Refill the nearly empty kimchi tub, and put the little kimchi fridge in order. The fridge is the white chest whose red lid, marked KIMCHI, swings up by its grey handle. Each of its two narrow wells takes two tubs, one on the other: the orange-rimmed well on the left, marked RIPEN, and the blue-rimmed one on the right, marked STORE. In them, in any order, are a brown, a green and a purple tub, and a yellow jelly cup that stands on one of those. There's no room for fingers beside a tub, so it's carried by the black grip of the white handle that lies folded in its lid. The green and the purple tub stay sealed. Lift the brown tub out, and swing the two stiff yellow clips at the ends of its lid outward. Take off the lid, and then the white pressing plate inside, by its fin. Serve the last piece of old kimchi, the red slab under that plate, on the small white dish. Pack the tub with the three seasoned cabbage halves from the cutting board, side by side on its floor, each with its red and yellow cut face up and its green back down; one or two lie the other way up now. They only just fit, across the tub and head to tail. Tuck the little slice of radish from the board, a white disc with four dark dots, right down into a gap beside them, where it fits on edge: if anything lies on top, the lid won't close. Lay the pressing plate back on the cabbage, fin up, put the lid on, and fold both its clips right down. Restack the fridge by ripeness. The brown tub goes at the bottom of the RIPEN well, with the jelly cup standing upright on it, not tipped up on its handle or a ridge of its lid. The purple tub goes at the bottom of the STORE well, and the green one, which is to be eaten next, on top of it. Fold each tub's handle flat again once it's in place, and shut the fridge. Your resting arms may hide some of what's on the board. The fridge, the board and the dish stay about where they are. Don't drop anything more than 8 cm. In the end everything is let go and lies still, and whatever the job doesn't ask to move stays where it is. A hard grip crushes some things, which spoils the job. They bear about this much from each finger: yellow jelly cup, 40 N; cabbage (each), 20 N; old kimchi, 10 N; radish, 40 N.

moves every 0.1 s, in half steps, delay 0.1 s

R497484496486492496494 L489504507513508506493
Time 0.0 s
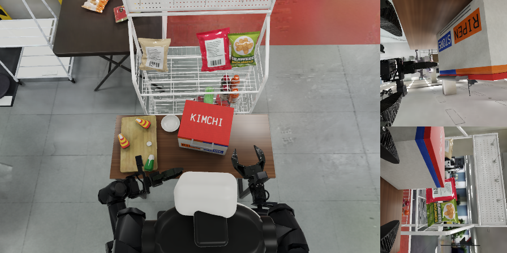C568 R559802352481503598598503519094e571767208 L494798318594504533507401492095e437773230

R493466491472482495494 L476508513527516511493
R495444487471480492489e602466474 L472516513532520516487
R495444487471480490490e617468496 L474516511533520514489e409466533
R488446486471476490487 L474516511531520514487e425468537
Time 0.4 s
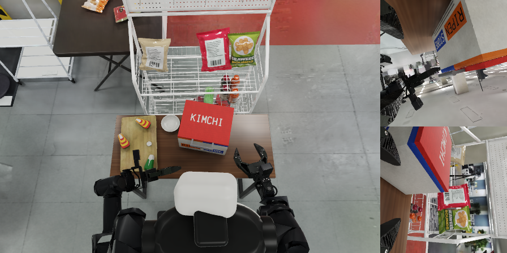C568 R558797350471524593596505529088e582763205 L489798321597505525512405471086e424769234

R491444489471478490490 L473518511530520516491
R493442493473480489487 L474514513533520514488
R490440497475480487490e565518592 L472512515531520514491
R484444496478478481485e560522620 L472514515531520514488
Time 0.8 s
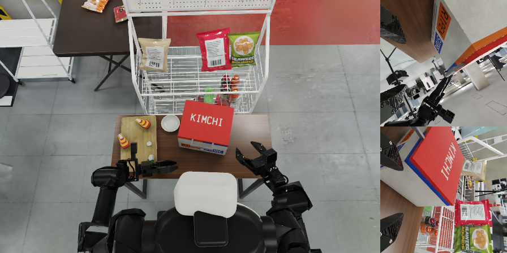C568 R555790345459548577590509542074e597762215 L484801324599509512514416448072e412764241

R484446498483476476489 L472512517533520514492
R472450499487476474488 L472514517533518514489
R466452502493476473493 L472512519533518514492
R458464501500476470492 L472512517531518514489
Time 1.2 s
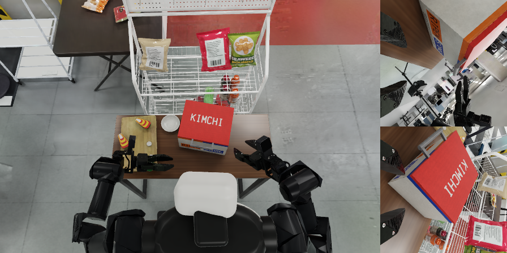C568 R549782342456565561583503556060e607765242 L478803327599517502513432428061e408761248

R457478493499476462494e586408657 L472510519533518514492
R447484488501474456493e575392662 L470512518533518514489
R445490487506474452495e555382664 L470512518531518512492
R447498486508474451494e523390658 L472512519531518512495
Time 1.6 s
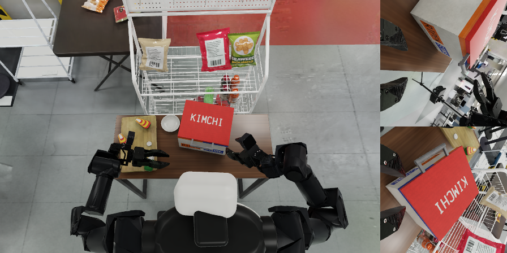C568 R539778341460572557573488567053e618753265 L472806330596527494507453412050e406759253

R447504486508474453495e486408647 L472510519533518514500
R445504487509474459493e458424634 L470510518533518514500
R443502489510476463495 L470510518533518512500
R445500489510476465493 L472512519533518512500e488482529
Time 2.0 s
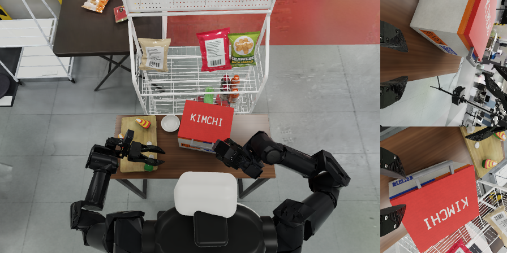C568 R528778338473579556554464576047e616736293 L466808334592538489498476403047e406757258

R447500492508478467495e431394605 L474510517531518512500e486480529
R470498498507488479500e457406569 L481506510517512508500
R482496502506488481495 L487504508511508505500
R474500497504488480500 L487506507511506505500
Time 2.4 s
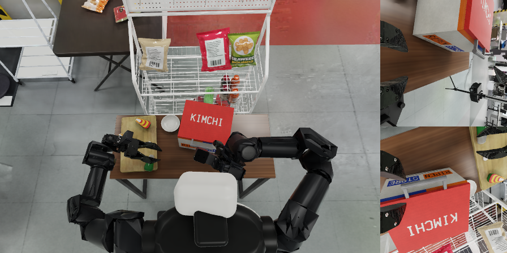C568 R519778336481580556536452580042e604720310 L462809337588546487489493401047e405755263

R470498496506488481500e440428543 L489504507511506505500
R482498500506492485500e452434532 L491504505509506505500e489486511
R494498503503496490500 L496502503506502503500e487484508
R494500501503496492500 L496502502
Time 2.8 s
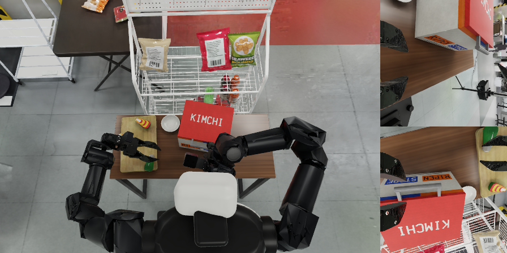C568 R514778335486581557525447581039e594709317 L460810338586550487485500401047e404754264

R488500499503496492500
R486500498503494492500e466446514
R488498501503494492500e464434512
R492494503505494489500
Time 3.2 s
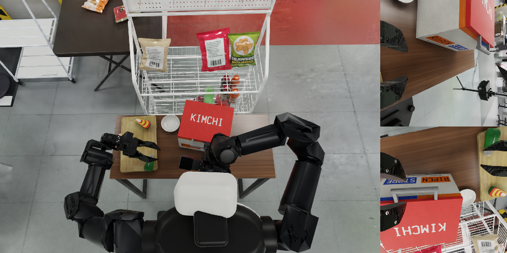C568 R511778334488581558520445581039e588704320 L460810338586550487485500401047e403753265

R492500499503496492500 Le491488507
R496500503 Le491488507
Re494476499 L496500498
Re494476499
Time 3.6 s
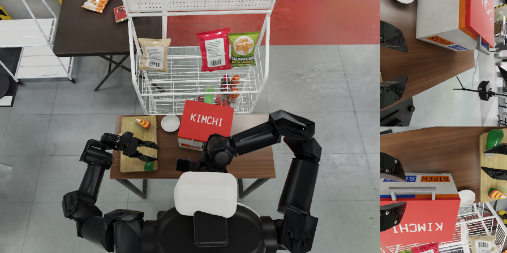C568 R509778334490580559516443581039e584698321 L460810338586550487485500401047e402752265

R504498502
hold
hold
hold
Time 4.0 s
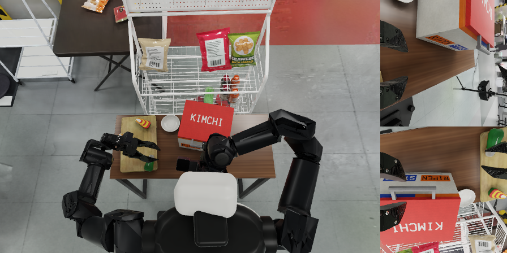C568 R510778334490580559516443580039e583696321 L460810338586550487485500401047e402751265

hold
hold
R501522512
R499540522
R504544517498502498500e488498503
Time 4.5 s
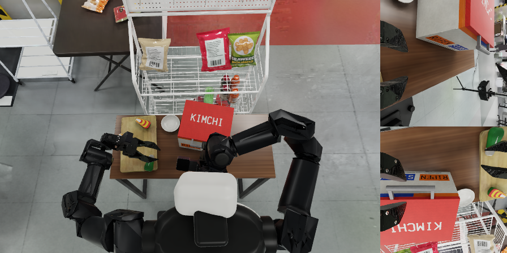C568 R509780336489579560515442580039e583697321 L460810338586550487485500401047e402751265

R502536514e486484502
R502524520
R502522516
R501520510
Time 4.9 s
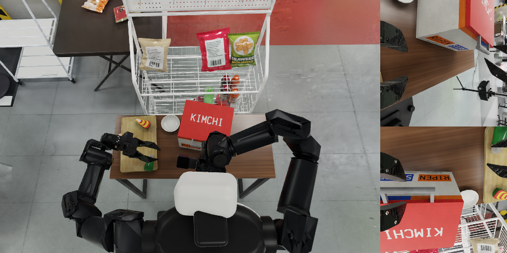C568 R509787340490580559516442580039e582697321 L460810338586550487485500401047e402751265

R499516508e490492501
R499514506e488488501
R501510512
R499512510
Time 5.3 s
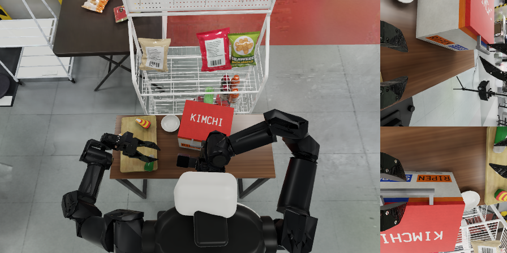C568 R509790341490580559515443580039e581697321 L460810338586550487485500401047e402751265

R499512508
R500508504498502500494
R500504502498502500494
R500500500500500500488
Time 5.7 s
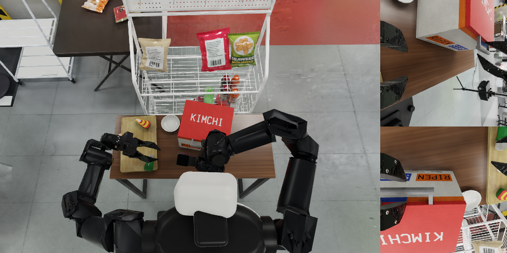C568 R509791343491580559516443580037e580698321 L460810338586550487485500401047e402751265

R498500500500500500488
R498500500500500500488
R500500500500500500488
R500500500500500500488
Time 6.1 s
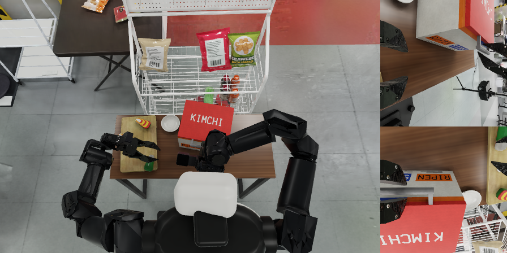C568 R509791343491580559516443580023e580698321 L460810338586550487485500401047e402751265

R500500500500500500488
R500500500500500500490
R500500500500500500492
R500498502500500500493
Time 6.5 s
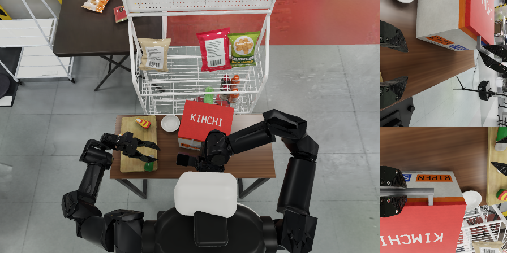C568 R509792342491580559516443581013e580698321 L460810338586550487485500401047e402751265

R500498502500500500495
R500500500500500500495
R500500500500500500504
hold
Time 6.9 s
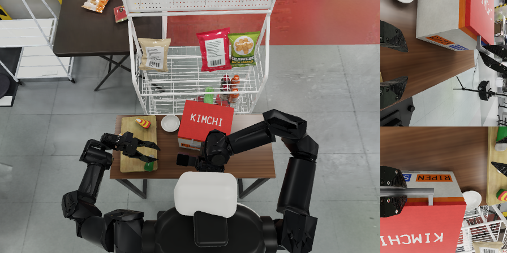C568 R509792342491580559516443581013e580698321 L460810338586550487485500401047e402751265

hold
hold
R500470504
R501440508
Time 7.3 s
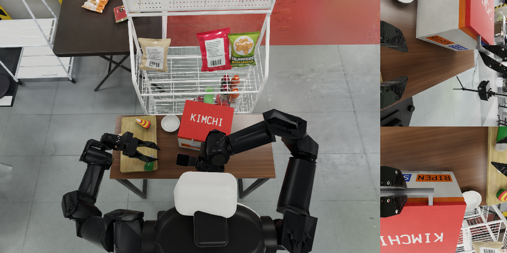C568 R509791342491581558516443581013e580696321 L460810338586550487485500401047e402751265

R502412518
R503400527
R505396541506500501500
R506398549508500499500
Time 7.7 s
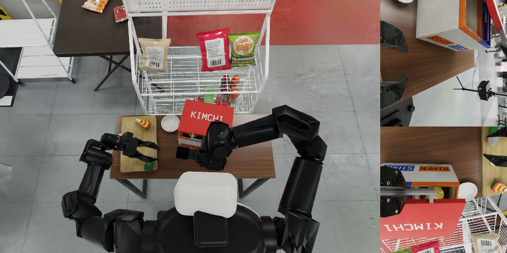C568 R510775345491582557515444582013e583686319 L460810338586550487485500401047e402751265

R509402561512500499500
R510406570516500500500
R511414576516502500500
R513420580516502500500
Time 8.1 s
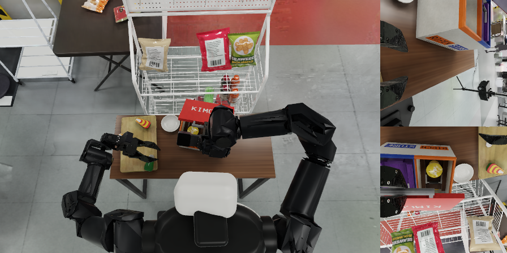C568 R512757356492578562514439578013e585676316 L460810338586550487485500401047e402751265

R514428584514502498500
R516436585512502497500e503476488
R515450580512502499500e503478488
R515462572512502499500
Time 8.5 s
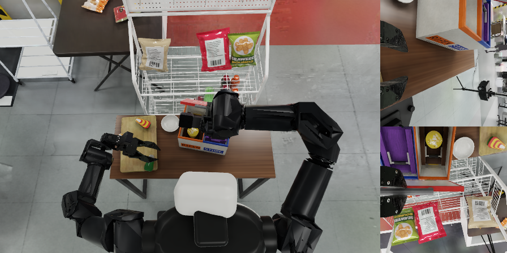C568 R515744372493572569513432572013e586672314 L460810338586550487485500401047e402751265

R513472562510500499500
R513480562508500499500
R514484566508500499500e497478490
R513488562506502499500e495470487
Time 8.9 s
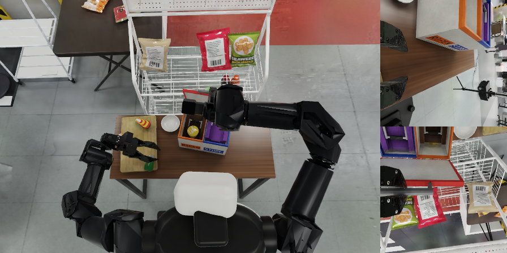C568 R517738386493567574513427567013e587672314 L460810338586550487485500401047e402751265

R517492558508502497500
R515496556508500497500
R513500546
R512500538504502498500
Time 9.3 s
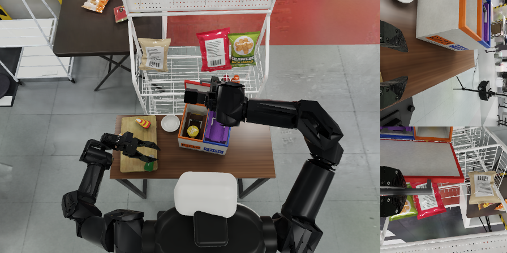C568 R520736398494564577512424564012e586669313 L460810338586550487485500401047e402751265

R511500529
R509502525
R507502523504500498500
R508502521
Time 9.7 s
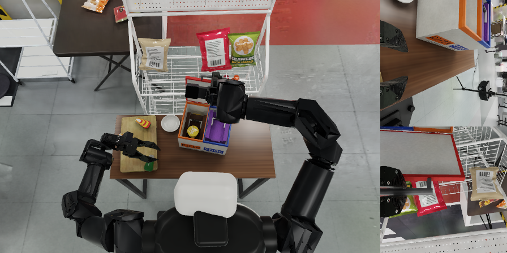C568 R521736403494562578512423563013e585670313 L460810338586550487485500401047e402751265

R508502517e496494498
R506502517e494494499
R506502517502502498500
R506502515
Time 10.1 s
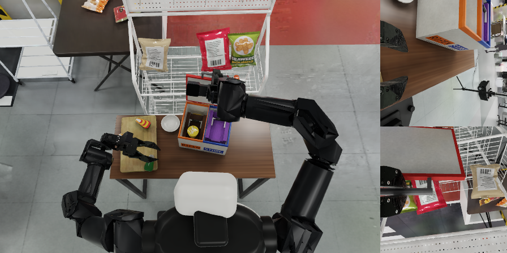C568 R521737406494561579512422562013e585669313 L460810338586550487485500401047e402751265

R505500509502500500528
R503500504502500500528
R504502500500500500523
R500506498500500500510
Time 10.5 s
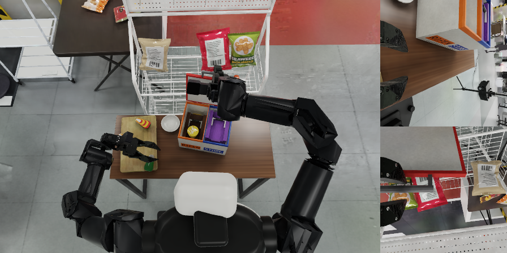C568 R522736408495560580512421560033e585670313 L460810338586550487485500401047e402751265

R500504498
R500506498
hold
hold
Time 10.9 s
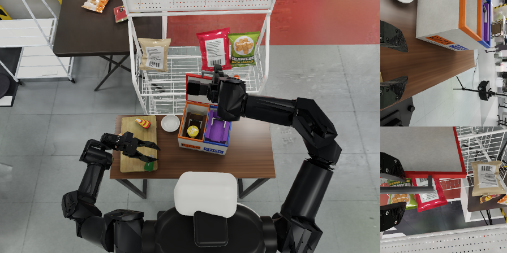C568 R522737408495560580512421560039e585670313 L460810338586550487485500401047e402751265

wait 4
R499486474496500500500
R499470445
R493464461500498502500
R480496463487498505510
R476526451473500507510
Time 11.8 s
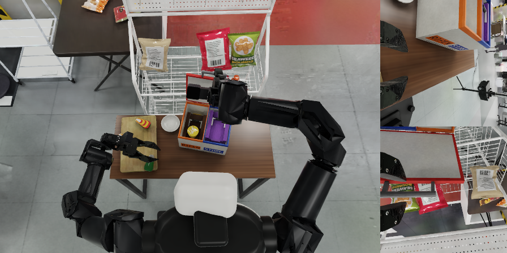C568 R522734399494564577513424564040e586667311 L460810338586550487485500401047e402751265

R475518461477498505508
R476518463477500505512
R471528456473500507509
R476522467479500506507
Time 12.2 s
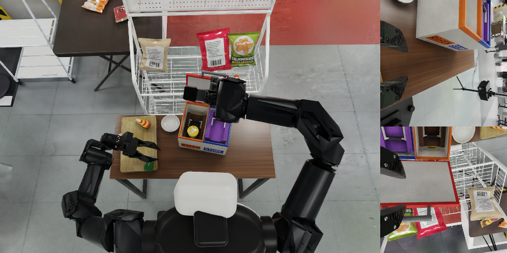C568 R517741390491577563515439578052e584666311 L460810338586550487485500401047e402751265

R478530469477500507511
R473542460469500508509e483500504
R481530472477500505507e484498502
R488534480479500504505
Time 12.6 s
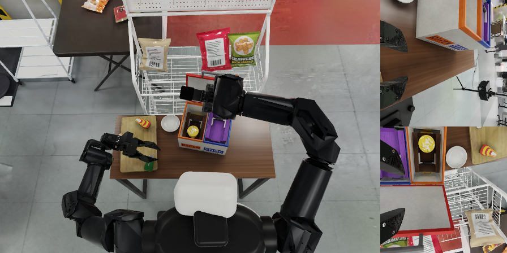C568 R512748381487588546518456588062e582667312 L460810338586550487485500401047e402751265

R485550476471500507500
R490542481477502505500
R493546487477502505500
R490560485471500507500
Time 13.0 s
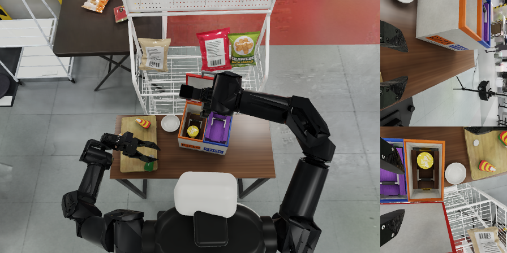C568 R509756377483594530519473594065e579670314 L460810338586550487485500401047e402751265

R495552489477500503500
R497552490477500505500
R492560487471500507500e485552520
R499556492477502503500e486548518
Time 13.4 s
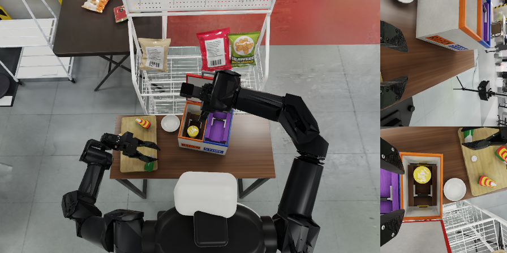C568 R507767373479597512519492598065e577675317 L460810338586550487485500401047e402751265

R490552487477502505500
R489548489475500507500
R497552492477502505500
R500532498488502503500
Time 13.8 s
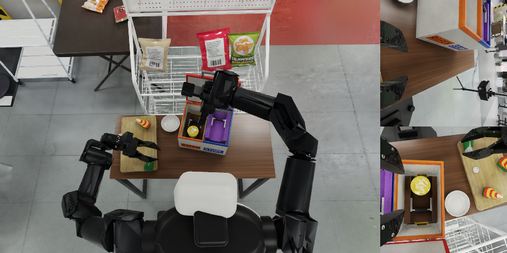C568 R506778370475597494519511598065e573684320 L460810338586550487485500401047e402751265

R498526498490500501500
R497524496490500503500e489534507
R498526496490502501500e491536507
R493518495490502503500
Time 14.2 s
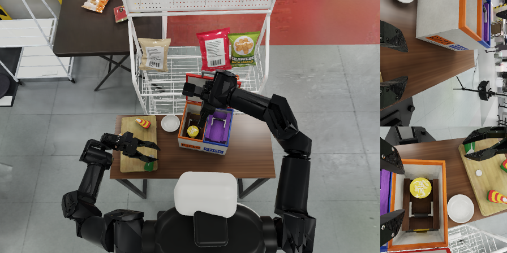C568 R506784369474596487519519596065e570690322 L460810338586550487485500401047e402751265

R492514497492500503500
R496514498494500503500
R500516498494500501500
R498516498494500501500
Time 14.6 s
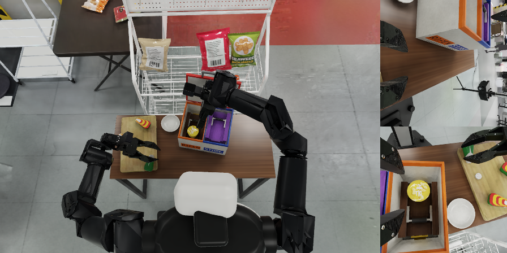C568 R505787368472594481519525595065e569693322 L460810338586550487485500401047e402751265

R498512500
R502506502
Re500512500
Re500510500
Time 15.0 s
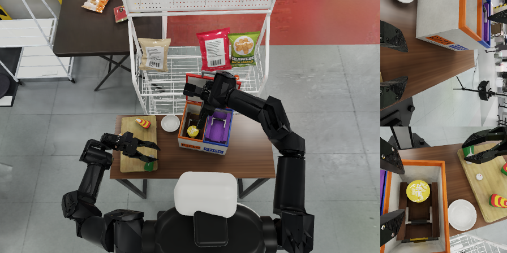C568 R505789368472594479518527595065e568695322 L460810338586550487485500401047e402751265

R494498497
R496498498
hold
hold
